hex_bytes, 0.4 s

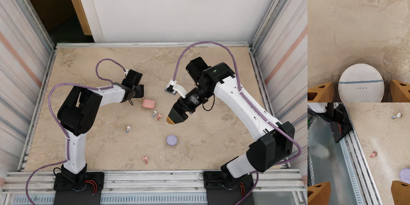R 60 712 346, -68 67 -29, 31 62 72, 64. L -113 943 607, 3 80 59, 100 -2 -2, 59. Camera 962, -1 87 49, 100 1 0

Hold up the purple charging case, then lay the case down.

76891C709923AE5D1A3EA9148A457C6A38659705DE
